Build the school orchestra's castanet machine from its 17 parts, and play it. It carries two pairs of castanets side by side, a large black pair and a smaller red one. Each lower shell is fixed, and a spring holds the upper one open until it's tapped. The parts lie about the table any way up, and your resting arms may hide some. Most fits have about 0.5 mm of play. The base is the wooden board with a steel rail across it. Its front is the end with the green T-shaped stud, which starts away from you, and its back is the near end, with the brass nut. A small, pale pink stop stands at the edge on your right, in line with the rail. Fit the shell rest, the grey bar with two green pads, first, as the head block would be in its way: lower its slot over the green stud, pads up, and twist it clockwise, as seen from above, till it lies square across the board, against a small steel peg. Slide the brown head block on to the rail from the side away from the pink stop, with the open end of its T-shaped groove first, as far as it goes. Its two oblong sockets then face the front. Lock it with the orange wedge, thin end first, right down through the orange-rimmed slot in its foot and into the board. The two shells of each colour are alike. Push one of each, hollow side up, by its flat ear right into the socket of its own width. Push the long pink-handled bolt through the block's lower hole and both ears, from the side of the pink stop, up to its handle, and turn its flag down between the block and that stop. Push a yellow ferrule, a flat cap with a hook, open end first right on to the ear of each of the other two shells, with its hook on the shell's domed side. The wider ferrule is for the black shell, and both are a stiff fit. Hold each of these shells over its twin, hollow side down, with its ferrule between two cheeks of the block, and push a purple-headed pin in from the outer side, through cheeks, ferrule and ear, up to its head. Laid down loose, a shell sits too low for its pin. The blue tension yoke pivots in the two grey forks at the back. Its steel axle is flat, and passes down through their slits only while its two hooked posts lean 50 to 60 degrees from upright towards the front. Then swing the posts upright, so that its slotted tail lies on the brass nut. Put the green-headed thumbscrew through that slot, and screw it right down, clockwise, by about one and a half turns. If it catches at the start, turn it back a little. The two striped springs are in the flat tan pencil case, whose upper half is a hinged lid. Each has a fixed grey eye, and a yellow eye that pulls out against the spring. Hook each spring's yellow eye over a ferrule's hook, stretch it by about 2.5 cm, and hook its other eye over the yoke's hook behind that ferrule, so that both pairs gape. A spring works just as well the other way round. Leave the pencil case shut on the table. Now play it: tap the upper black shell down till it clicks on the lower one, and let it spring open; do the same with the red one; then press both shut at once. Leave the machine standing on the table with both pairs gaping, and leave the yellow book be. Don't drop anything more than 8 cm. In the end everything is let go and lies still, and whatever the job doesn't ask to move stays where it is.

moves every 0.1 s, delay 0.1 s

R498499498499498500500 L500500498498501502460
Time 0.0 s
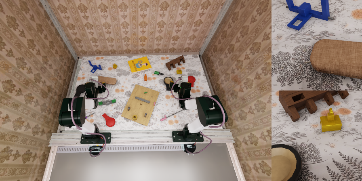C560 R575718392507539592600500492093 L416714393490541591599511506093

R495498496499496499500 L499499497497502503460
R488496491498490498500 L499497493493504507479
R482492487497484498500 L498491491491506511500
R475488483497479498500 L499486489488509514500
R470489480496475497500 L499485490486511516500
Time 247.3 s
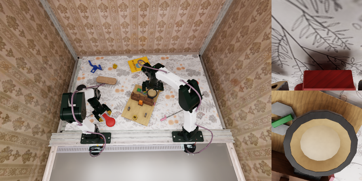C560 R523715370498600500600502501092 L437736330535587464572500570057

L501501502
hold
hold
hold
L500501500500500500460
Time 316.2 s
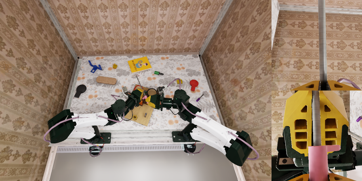C560 R508674332402510517509600497014 L503676351567498575492400504010

L500500500500500500521
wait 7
R501501501 L499501499
R501501502 L499501498
R502501503 L497501496
R503500503 L495502493
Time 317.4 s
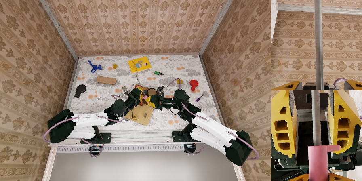C560 R508675333402510517509600496014 L503676351566497575492400503034

R505499504 L493504491
R505499505 L491505490
R506499504 L491507487
R506499504 L489509485498500503500
R508497505501497500490 L485512483498499504500
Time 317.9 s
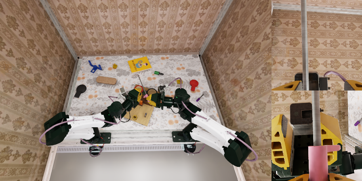C560 R509675336403510520510599495014 L499673348567493574488401502034

R508497505501496500490 L483513481497499505500
R509498507502496500490 L482515480498499507500
R510501507502496499490 L483516480499498508500
R512506509504498497490 L487521484502497513500
R514508512507500495490 L492525488505497518500
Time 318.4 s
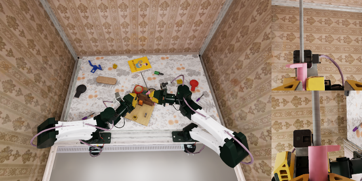C560 R513675341403511522510599497014 L492672339568491573486401502034

R517515515511502490490 L498528493509496524500
R519523518513504486490 L501528495512497527500
R522529519514504483490 L504528496515497529500
R524533519514505481490 L505529496516498531500
R527534519514505480490 L506529496517498531500
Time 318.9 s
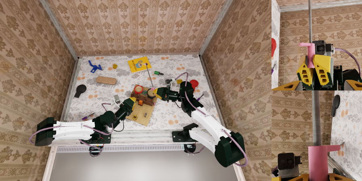C560 R521680350407518531523597512013 L491676336567496574505401490034

R529534517514505479490 L506527495518499531500
R531535516513504478490 L506526495518499530500
R532535514512503476490 L505522495519499529500
R533536511511502475490 L505519496519499527500
R534536508511501475490 L504520496519500527500
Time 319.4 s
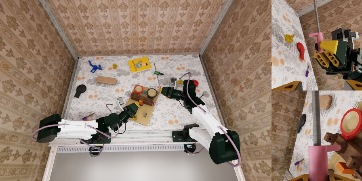C560 R532691359417533544547584527013 L494683334568503573536411471034

R536537505509499475490 L504520496519500527500
R537538502508498474490 L504519495519500527500
R537538498506496474490 L505519495519501527500
R536537494505494474490 L505519495519501527500
R536536490504492474490 L504519495519501527500
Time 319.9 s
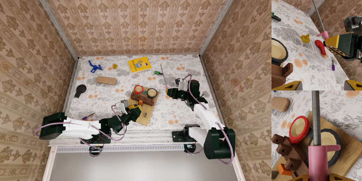C560 R547703364431549553571560537014 L496687332568508573557432454034

R536536486502491474490 L504519495519501527500
R535535481501489474490 L504519495520501526500
R534535478499487475490 L504519496520501526500
R533534473497485477490 L503519495520502526500
R531534469496484478490 L503517495519502526500
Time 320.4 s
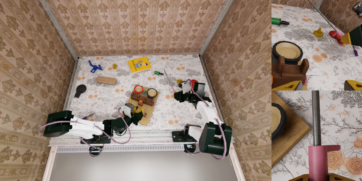C560 R563714363447566553583530547014 L499692330568512573571463440034

R528532464495481480490 L503516495519502526500
R524530460494479481490 L504518495519502526500
R520528455492477484490 L504517495520502526500
R517526452491475486490 L504516495520502525500
R512522450490474489490 L504515495520502524500
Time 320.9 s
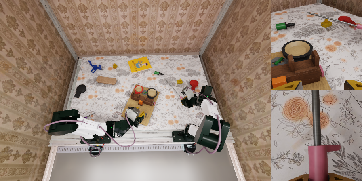C560 R578723355460580545578504562014 L501697328567516572574497432034

R506519450490474493490 L504513496518502523500
R497514456491479498490 L503510497514502518500
R492510458491480501490 L502508497513501516500
R489508460491482504490 L503508497512501515500
R488507461491484506490 L504509497511501514500
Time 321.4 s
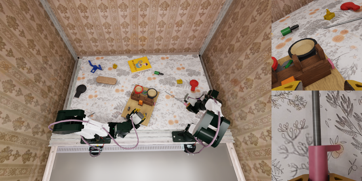C560 R587728345465587534560493580014 L503700326566518573568525431034

R486505464491487507490 L503507498510501512500
R484502469491490508490 L503504498508500509500
R481501471491492509490 L503504497507501509500
R480501471491493510490 L504505497508501509500
R480501470491493510490 L504507497508501510500
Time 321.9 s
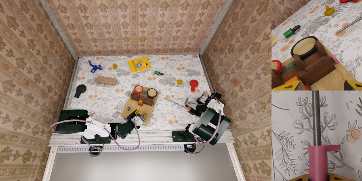C560 R589730340465590528547491588014 L504702326566519573563539433034

R479501470490493511490 L504508497509501511500
R478501470490493511490 L504506497509501511500
R478500473490496512490 L504504497507500508500
R478499476491498512490 L503502498504499505500
R478498478491500512490 L503501499503499503500
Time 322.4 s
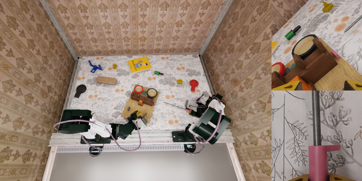C560 R589731337465590524538491592014 L504705325566520573557550435034

R478498478490501513490 L503500499502499502500
R478498479490502513490 L503500499502499502500
R478498479490502513490 L503500499
R478498480490502512490 L503500499
R478498480490502512490 L503500499
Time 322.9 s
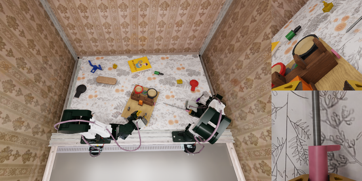C560 R589731337464591523537491592014 L504705325566520573556551435034

R478498480490502512490 L503500499
R478498480491502513490 L503500499
R478497480491502513490 L503500499
R479498481491502512490 L503500499
R479498482492502512490 L502499500
R480497483492502511490
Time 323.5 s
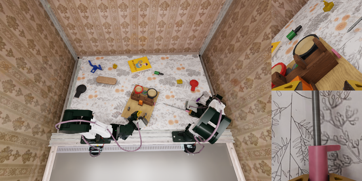C560 R589731336464590522537493592014 L505705324565520573556552436034

R480498483492502511490
R480498483492502511490
R480498483492502511490
R480498483492502511490
R480498483492502511490
R480498483492502511490
R480498483492502511490
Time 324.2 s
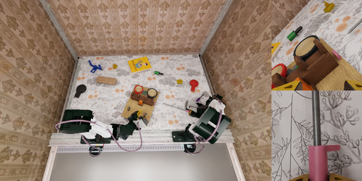C560 R588731336463590522537493593014 L505704325565520574557552436034

R481498484493502511490
R483498487494502510490
R486498489495502508490
R488499491496501507490
R489499491496501506490
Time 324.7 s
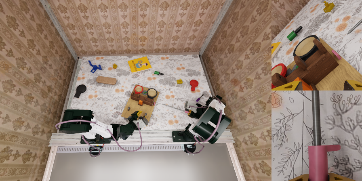C560 R586731334460590519538497592014 L505704324565520574557552436034

R489499492496501506490
R489499492496501506490
R490499492496501506490
R490499492496501506490
R490499492497501506490
R490499493497501505490
R490499493497501505490
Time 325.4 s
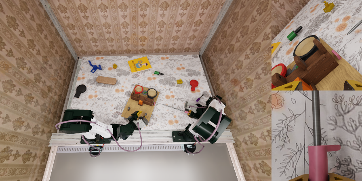C560 R586731333459589518538498592014 L505704324565520574556552436034

R490499493497501505490
R490499493497501505490
R490499493497501505490
R491499493497501505490
R493500494498501504490
R495501496498501503490
R496501497
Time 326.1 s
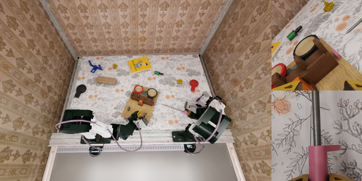C560 R585730332456588517538501592013 L505705324565520574556552436034

R497501497
R497501497
R492501497499499501490 L502504498505501506500
R488501497499497502490 L503508497510503513500
R483501500 L505511496514504517500
R481499504 L504508496516504518500
R481499506 L505506496516505518500
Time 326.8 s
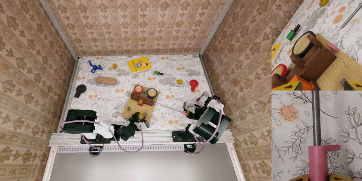C560 R581731332454588515536503593014 L506709323564524573545566440034

R484499509502502500490 L506503497517505517500
R490500509502503500490 L506503497517505517500
R495501510503504499490 L506505497517505517500
R499501510504503499490 L506503497516505516500
R501501509504502498490 L505502498515504514500
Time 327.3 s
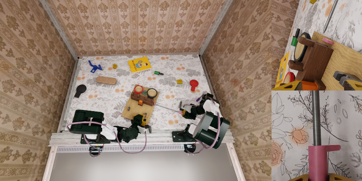C560 R575730332452587512536506593013 L509714321563527573519586452034

R502501509505501498490 L504500498513503511500
R503501508505501498490 L504500498512503510500
R503501508505500498490 L504500498511503510500
R503501508505500498490 L503499499509503507500
R503501508505500498490 L502499500507502505500
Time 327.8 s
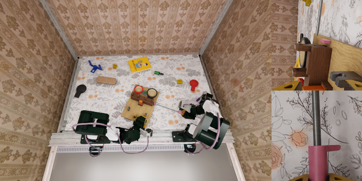C560 R574730332452587513537506593013 L510717319562527574500594466034

R503501508505500497490 L501499500506502504500
R503501508505500497490 L501498500504501502500
R503501508505500498490 L501496500
R503501507504500498490 L501496500
R503501507504500498490 L501496501
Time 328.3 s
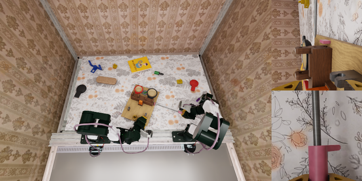C560 R574730332452587513537506593013 L511718319562527574492596472034

R503501507504500498490 L501496501500499497500
R503501507504500498490 L501496501500499497500
R503501507504500498490 L500497501500499497500
R503501507504500498490 L500497501500500497500
R502501505503500498490 L500497500500500497500
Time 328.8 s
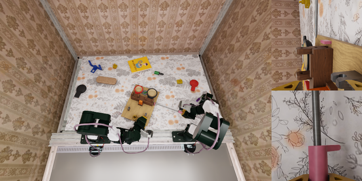C560 R575730333453587515537504593013 L511718319562527574492596472034

R501500503 L500497500500500497500
R500500502 L500497500500500497500
L499498501
L499498501
L499498501
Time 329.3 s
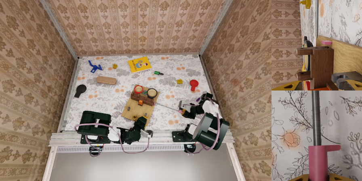C560 R575730334454587516538503593013 L511718319562526574492596473034

L499498501
L499498501
L498499501
L498499501
L498500501
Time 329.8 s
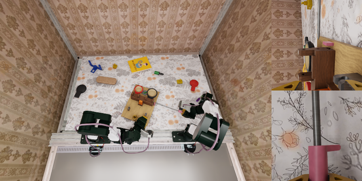C560 R575730334454587517537502593013 L512717319562526574493596473034

L498500501
R500500500501500500490 L498500501
R498500501502500499490 L498500501
R496500502504500498490 L498500501
R495499504506500498490 L498500501
R496499504505500498490 L498500501
R496499505504501499490 L497501501
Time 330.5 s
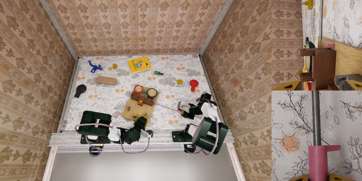C560 R574730334456588520536497593013 L512717319563525574494596472034

R496500505 L497502501
R497500504 L497502501
R498500504 L497503501
R499499504 L497503501
R500499503 L497503501
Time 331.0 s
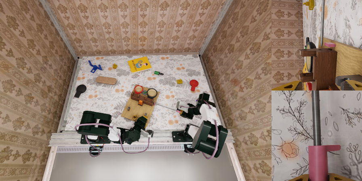C560 R572730335457588522537495593013 L512717319563525574495596472034

R500499503 L497502501
R501499503 L497502501
R501499503 L497502501
R501499502 L497502501
R501499502 L497502501
R501499503 L497502501
R501500502 L497502501
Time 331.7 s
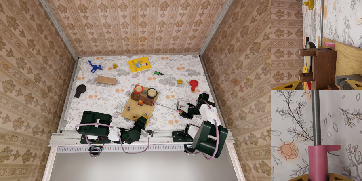C560 R572730335457587522537495593013 L512717319563525574495596472034

R501499503 L498501500
R500499502
R501499502
R501499502
R501500502
R500500502
R500500502
R501499502
R501499503
R501499503
R501499503
R501499503
R501499503
R501499502
R500499502
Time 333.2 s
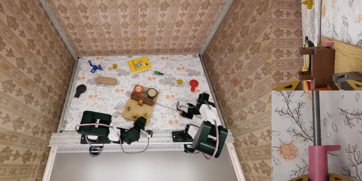C560 R572730335457587522537495593013 L511717319563525574494596473034

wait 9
R499500501
hold
R498500501
R498500501
R498500501
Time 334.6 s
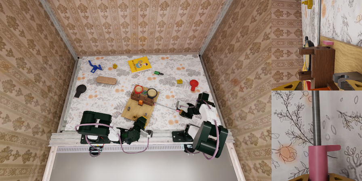C560 R571730336457587523537494593013 L511717319563525574494596472034

R498500501
R499500502
R498500501
hold
R499500501
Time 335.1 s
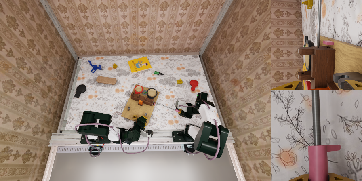C560 R570730336456587522537495593013 L511717319563525574494596472034

hold
hold
hold
hold
hold
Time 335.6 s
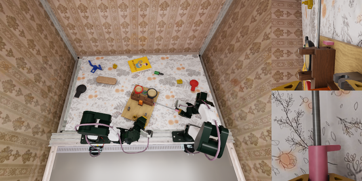C560 R570730337456587522537495593013 L511717319563525574494596472034

hold
hold
hold
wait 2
R498501501500500499507
R495501502502500499500
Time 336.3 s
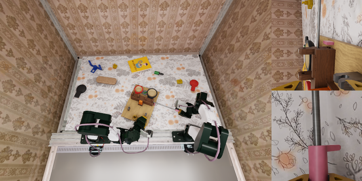C560 R570730337456587523537494593013 L511717319563525574494596472034

R490500505504500498500
R487499507506501497500
R484499509507501497500
R484500509506502497500
R484501509506502497500
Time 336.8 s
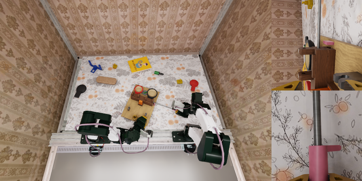C560 R565730339459586529535486592014 L511717319563525574494596472034

R485501509506502497500
R485501510507502497500
R486501510507502497500
R485500511507502496500
R485500511508502496500
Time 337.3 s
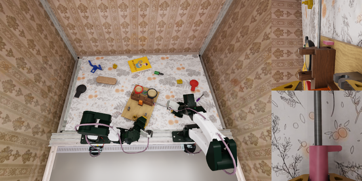C560 R557730341461585536535477591014 L511717319563525574494596472034

R485500512508502496500
R485500512508502496500
R485500512509502496500
R484500513509502496500
R482498514510502497500
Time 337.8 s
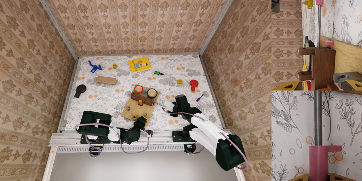C560 R551730344466583545534467588014 L511717319563525574494596472034

R481497515510501498500
R481497515510501498500
R483498513509501498500
R488499510507501498500
R490499509507501498500
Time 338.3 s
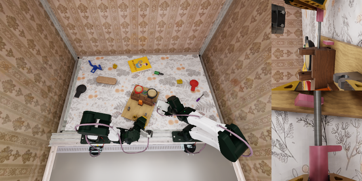C560 R544730347469579552534458584014 L511717319563525574494596472034

R491499508506501498500
R490499508506501498500
R491499508506501498500
R493499507505500498500
R493499507504500498500
